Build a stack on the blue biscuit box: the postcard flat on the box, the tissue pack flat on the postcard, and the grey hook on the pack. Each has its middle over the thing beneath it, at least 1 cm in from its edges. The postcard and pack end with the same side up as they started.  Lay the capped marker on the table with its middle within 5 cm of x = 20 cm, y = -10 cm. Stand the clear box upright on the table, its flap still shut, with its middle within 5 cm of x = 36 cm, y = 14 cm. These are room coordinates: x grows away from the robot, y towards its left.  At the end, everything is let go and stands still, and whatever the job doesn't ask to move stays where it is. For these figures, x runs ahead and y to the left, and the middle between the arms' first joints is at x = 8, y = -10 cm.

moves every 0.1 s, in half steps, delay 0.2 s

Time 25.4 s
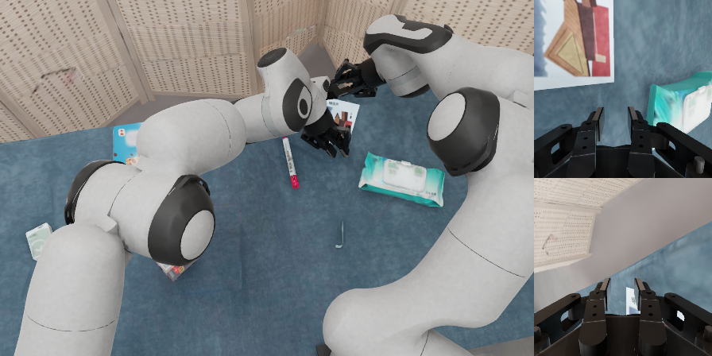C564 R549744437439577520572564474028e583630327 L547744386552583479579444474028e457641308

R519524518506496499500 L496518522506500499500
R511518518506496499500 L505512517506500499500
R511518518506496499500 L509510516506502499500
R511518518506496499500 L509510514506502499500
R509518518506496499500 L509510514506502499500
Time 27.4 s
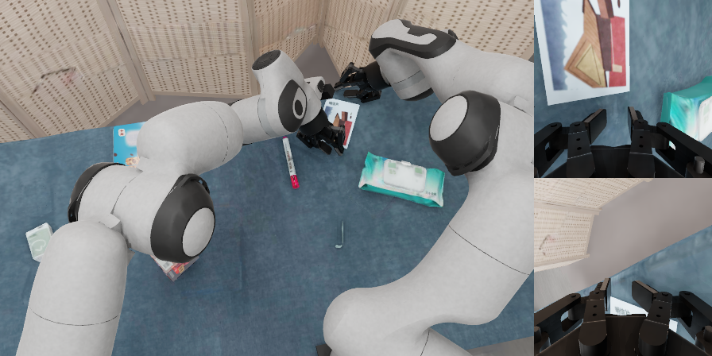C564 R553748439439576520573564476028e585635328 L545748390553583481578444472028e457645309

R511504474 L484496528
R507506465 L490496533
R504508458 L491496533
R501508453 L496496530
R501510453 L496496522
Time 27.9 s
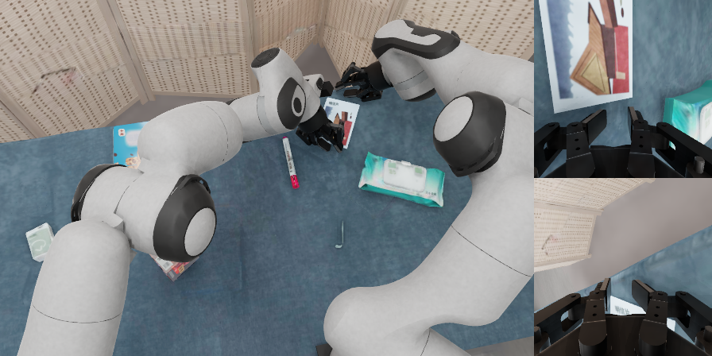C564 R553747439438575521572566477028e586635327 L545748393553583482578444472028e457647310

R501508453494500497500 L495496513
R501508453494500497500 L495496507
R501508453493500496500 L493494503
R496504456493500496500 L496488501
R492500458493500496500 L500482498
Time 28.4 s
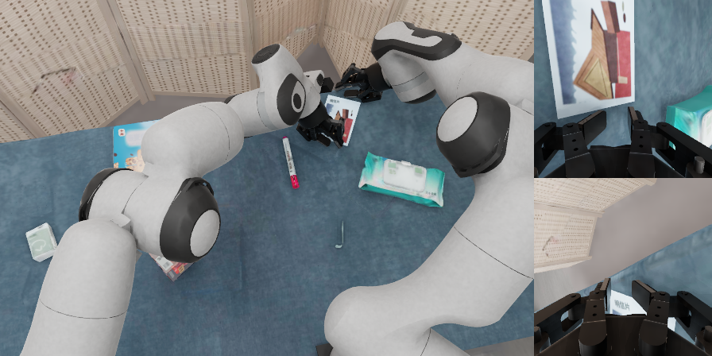C564 R553747438438575523572566478028e587634327 L545749396553583482577444471028e458651311

R490486457493500496500 L501468496
R486472458493500496500 L501456494
R488454459493500496500 L499442494495498503500
R487438461492500498500 L495428493495498503500
R488446459492500498500 L491434494
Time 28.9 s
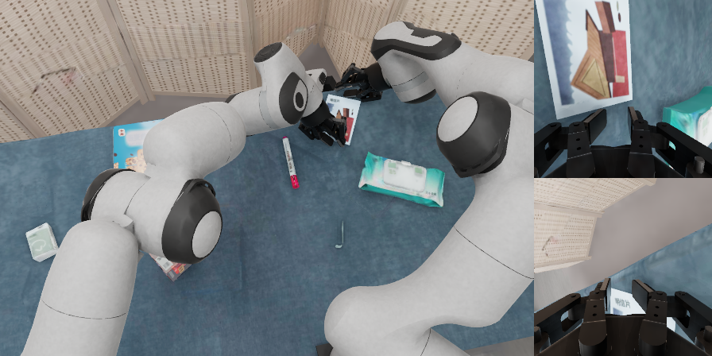C564 R553747438438575523572566478028e587634326 L547748396553583482577444471028e458652310

R488456459490500500500 L487444495495498503500
R488470455489500502500 L483458493495498503500
R488480455489502502500 L481470492493498503500
R488486455489502502500 L481474492493498503500
R487486455489502502500 L481474492495498503500
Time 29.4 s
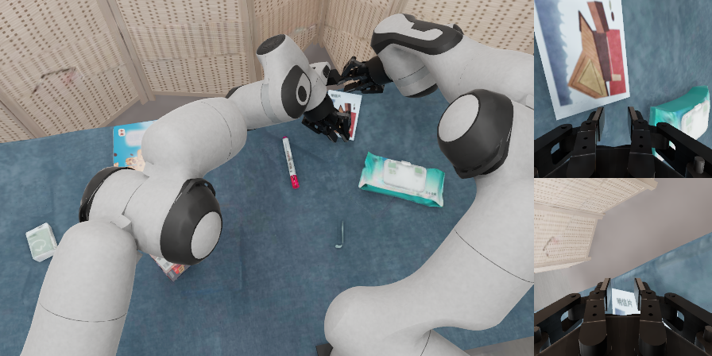C564 R553741439440576524574565480028e585630325 L548742396554583483577444470028e459649310

R488484459489500502500 L482474497
R489486465492498500500 L484478499
R488494469492498500500 L487486504
R489502471494498501500 L491492504
R489506473494496501500 L493496505
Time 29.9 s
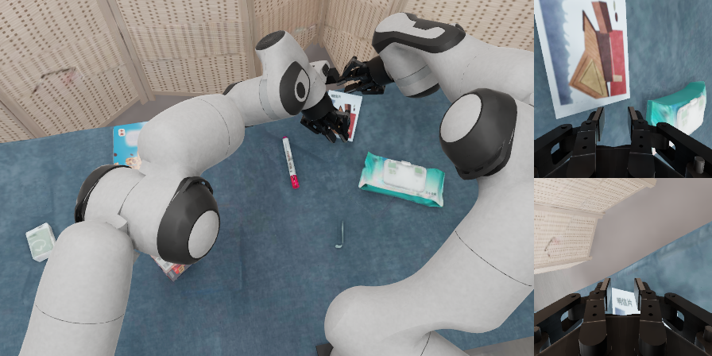C564 R553739437440576523573565477028e585627324 L547740395553583480578444472028e458647309

R489508473494496501500 L495498507
R491508476494496501500 L496496507
R490506478494496501500 L496496509
R490506478494496501500 L496494509
R490506478494496501500 L498494510
R463484470494496501500 L471474502
R438464465494496501500 L446452495
R410442460494496501500 L418430490
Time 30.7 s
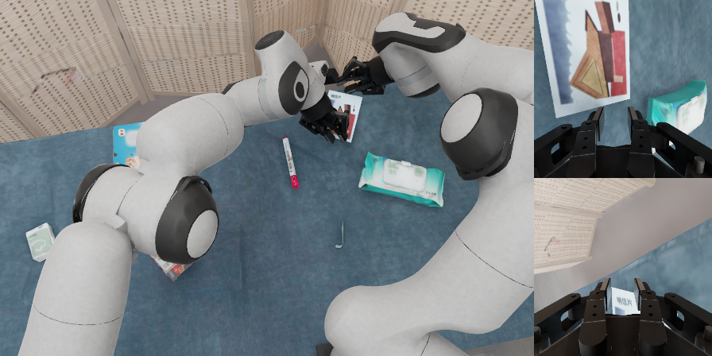C564 R553738436440576523573564477028e585626323 L546740394552583480578444472028e457645309

R395430455494498501500 L401414483
R389438452494498499500 L398418478
R392454450494498497500 L403428473503500494500
R410474452495498495500 L420444472503500494500
R411490454495498495500 L424460471505500493500
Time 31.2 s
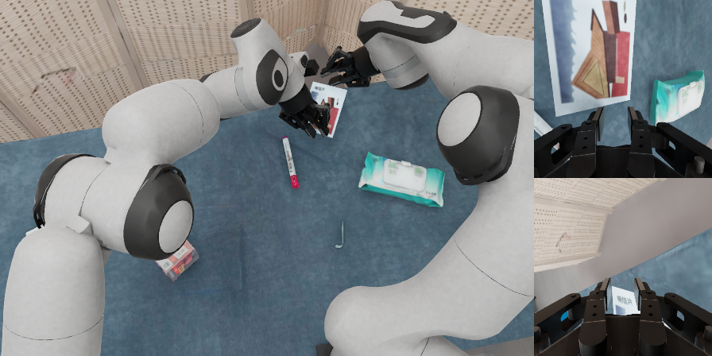C564 R539727434437575522571567477028e580619320 L531730393550584480580446474028e450633307

R409500456495500495500 L424470471505500493500
R408504460 L428478474505500493500
R401506464 L423484475505500493500
R399508466 L421486476507500493500
R402508469 L425488477508500491500
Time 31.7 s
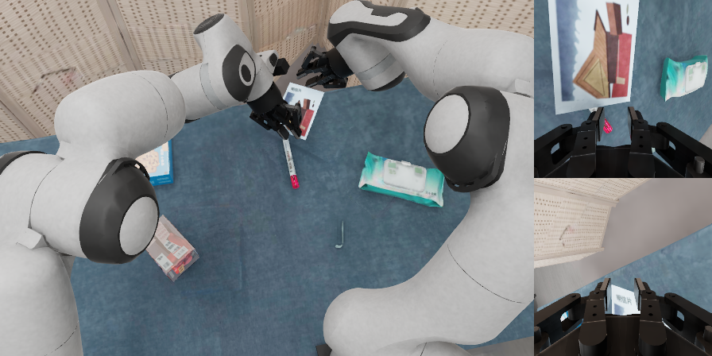C564 R523722429438575521572566476028e574613318 L514725388550584479580446474028e441620301

R400508468 L423490477507500493500
R400508470 L421490478507500493500
R403506473 L427490479507500493500
R401506472 L424490481507500493500
R399506472 L422490481507500493500
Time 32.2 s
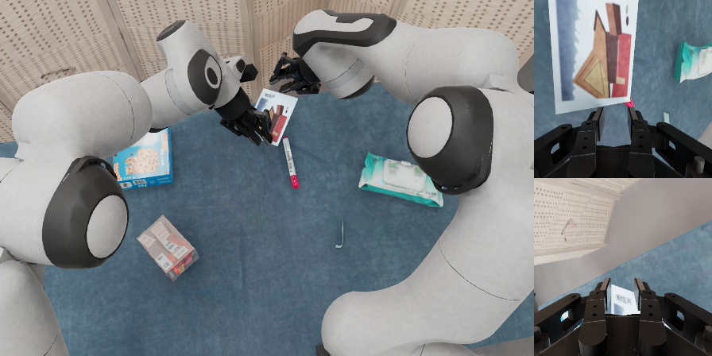C564 R508723425438576520572565476028e569612318 L499724384550584478580445474028e435614297

R403506473 L426490481507502493500
R399506472 L425490479507502493500
R398506472 L423488479505502493500
R399506472 L429488480505502495500
R397506474 L427488479505502495500
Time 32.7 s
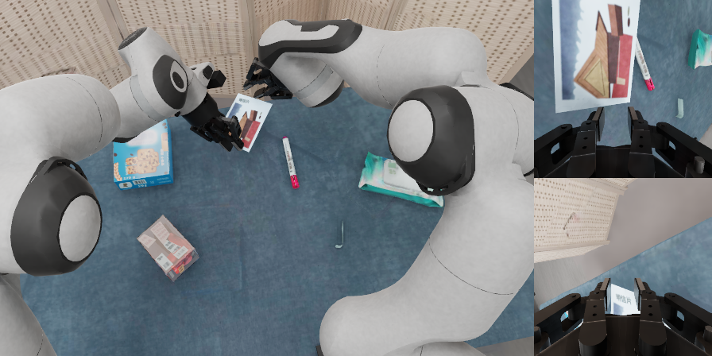C564 R490723420438576520572565476028e562611320 L480725380551584480580446474028e429609293

R395506473 L427488479505502493500
R397508476 L431488480505502493500
R395508475 L429488480505502493500
R390510476 L427488479505502493500
R394512479 L432490483505502493500
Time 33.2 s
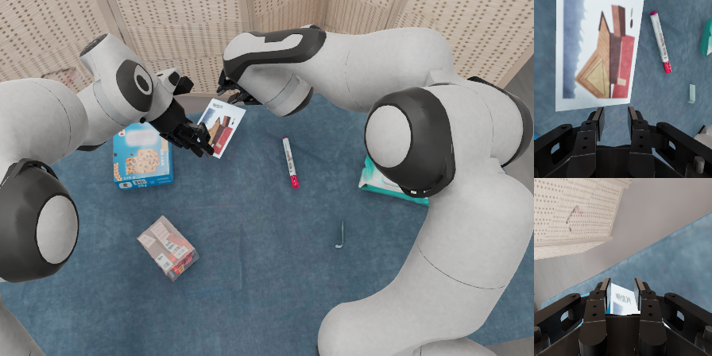C564 R473722416439577520573564476028e555611321 L463725376551584480580446474028e424606289

R392516481 L430490482505502495500
R389518484 L430490484505504495500
R391518487 L434490485507504495500
R386518490 L431490487507504495500
R382518489 L427490486507504497500
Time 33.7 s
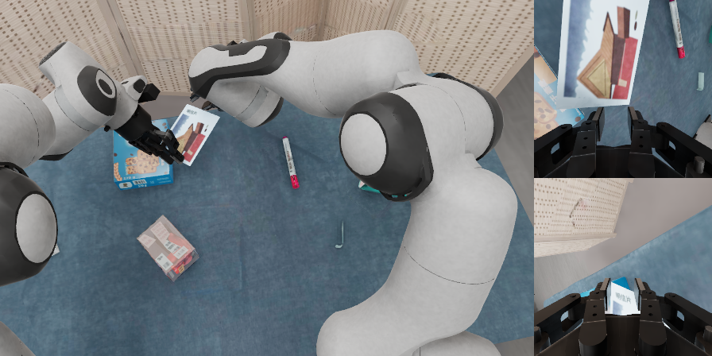C564 R458722411439577520573564475028e547612321 L446725371552583480579445475028e419604286

R384518489 L431490487507506497500
R382518489 L429490486505506497500
R384518489 L432492485505506497500
R392518491 L441492488505506497500
R405526496 L453502493505506497500
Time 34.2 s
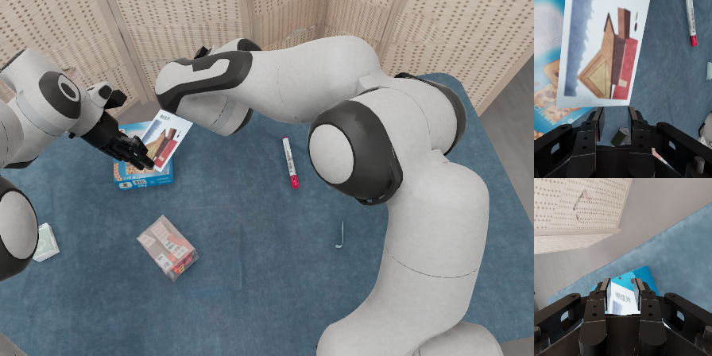C564 R441722407439577519573564475028e538614322 L429725367552583480579445475028e415603284

R418534500 L468510498505506495500
R436534504 L485510501505506495500
R449540508 L501520506505506495500
R460540508 L511526508505506497500
R464540509 L514532511505506497500
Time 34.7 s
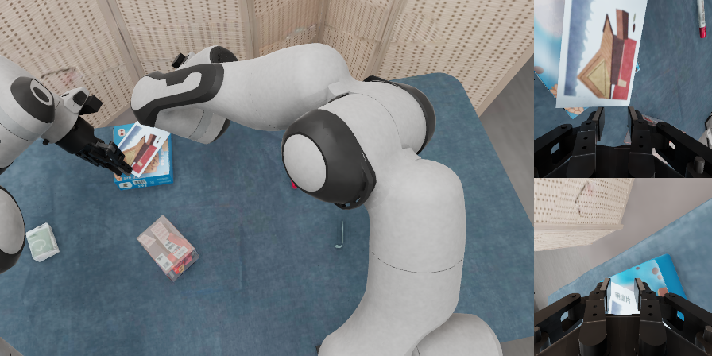C564 R430725404439577519573563475028e530617322 L418725365552583481580445475028e412603283

R466532510 L514530513505506497500
R467530510506500501500 L513530515505506497500
R467526510506500501500 L515530517507504497500
R467526510508500502500 L515530519507504497500
R467528510508500502500 L514532521507504497500
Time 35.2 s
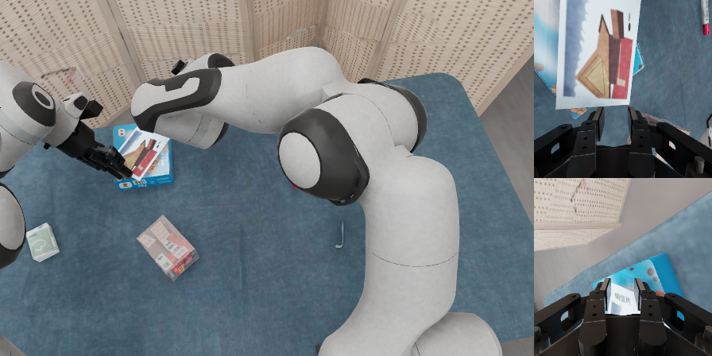C564 R429729403440578518573563474028e529620324 L417728364552583480579444475028e411604284

R466524508508500502500 L515526519507504497500
R466518508506498501500 L517522520507504497500
R466512508506498503500 L516516522507504497500
R466508508506498503500 L516512522507504497500
R466508508506498503500 L518510524507504497500
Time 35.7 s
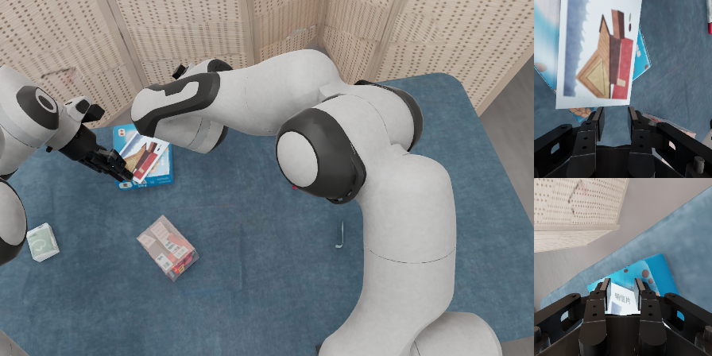C564 R429732403440578519573563473028e529622325 L417731363552583480579444475028e411605285

R466508506506498503500 L518510524507504497500
R466508506506498503500 L518510522505504497500
R469510504506498501500 L516508522505502497500
R475508501 L516506522
R484506497 L514504523
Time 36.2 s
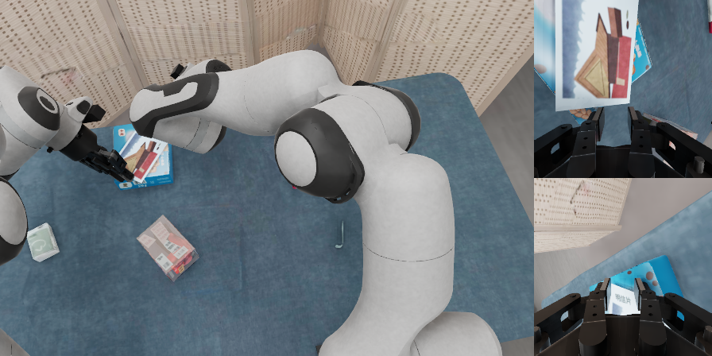C564 R428732404440577520573564474028e528623326 L417732364552583480579444474028e411605286

R493504495 L512502523
R497504495 L511500525
R497504493 L511500525
R497504493 L511500525
R501504506 L508502512
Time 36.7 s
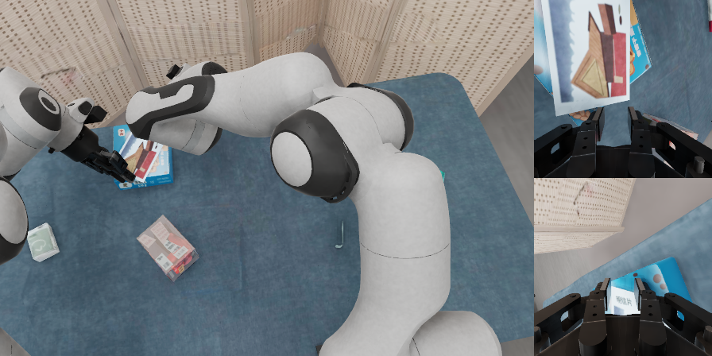C564 R425733405439576521572565475028e527625327 L418733363552583479578444473028e411606286

R507504518 L502502498
R509496526 L500494490
R514486533 L498488479
R532460525492506498500 L490460469502496500500
R550434514486514497500 L479432459499494504500
R596444480469534494500 L439446435494476521520
R639458448454552493500 L406468410489458537520
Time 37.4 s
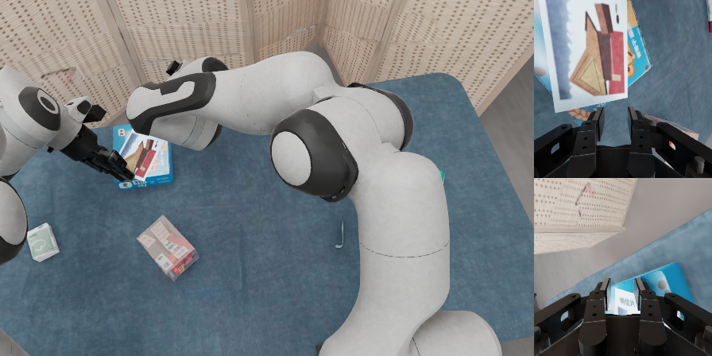C564 R425731407439576521572565474028e527624326 L417731364552583481579445472028e411605285

R675478418445566489500 L375498388486444548534
R697490400442574486500 L365520376486438552526
R705496391442580485506 L366528372490434553534
R705494389444582485506 L372530373492432553525
R703490389446586485505 L383526381497432548517
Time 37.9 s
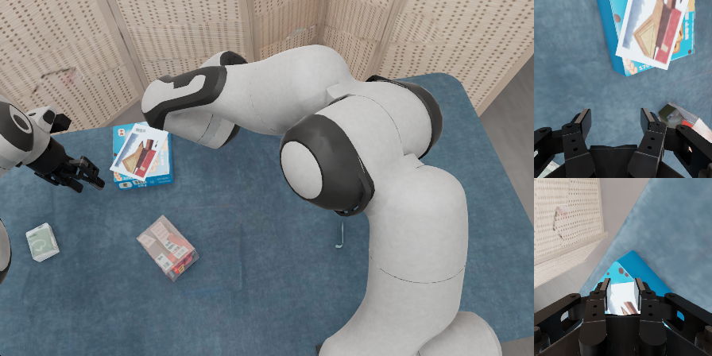C564 R443729400446582518558551437029e531612318 L397729354535593489593465498061e413597274

R699488388448588486500 L391522389501434545509
R695486388452590484500 L411516403503444537500
R689486386456590485500 L427514414504452531500
R687486386458592486500 L452508433504464523500
R686488386460592484500 L470504447503472517500
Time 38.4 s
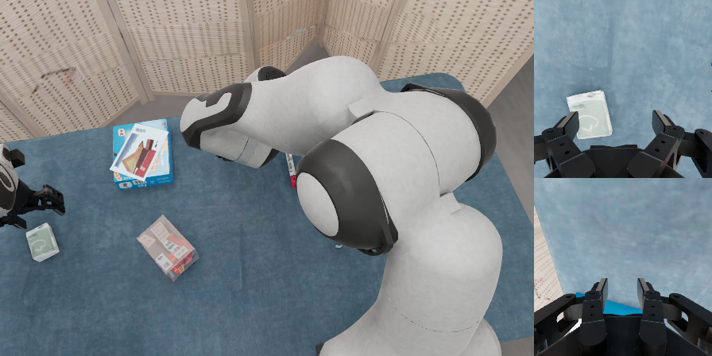C564 R474732384462591513519521404035e535599303 L372735337509600497593493536082e413594266

R684488385464594485506 L489500463502484509500
R682488385467594483506 L501498472501490504500
R680490383471596484500 L509496477
R676490382473596482500 L508496479
R674490381475596483500 L508494479
